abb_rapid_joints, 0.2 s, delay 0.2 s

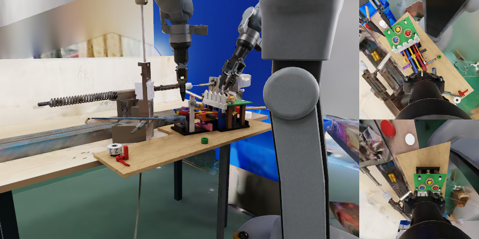R joints -127 -17 55 140 -107 25 -17, 272 -135 163, 31 41 -86, -82 58 -2, 38. L joints -27 -53 78 -111 4 12 68, 354 60 141, -1 -7 -100, -45 89 -6, 8. Camera -71 926 307, 44 -86 -25, -89 -45 0
T_ROB_R: MoveAbsJ [-126.8,-16.8,54.8,140.3,-107.2,25.4,-16.6], vmax, fine, tool0;
T_ROB_R: g_MoveTo 38.4;
T_ROB_L: MoveAbsJ [-27.4,-53.5,78.0,-111.0,3.7,12.5,68.0], vmax, fine, tool0;
T_ROB_L: g_MoveTo 7.8;

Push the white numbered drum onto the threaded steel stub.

T_ROB_R: MoveAbsJ [-126.5,-16.6,54.5,140.5,-107.4,25.5,-16.3], vmax, fine, tool0;
T_ROB_R: g_MoveTo 38.5;
T_ROB_L: MoveAbsJ [-31.4,-47.1,77.4,-117.5,2.3,14.4,71.6], vmax, fine, tool0;
T_ROB_L: g_MoveTo 59.6;
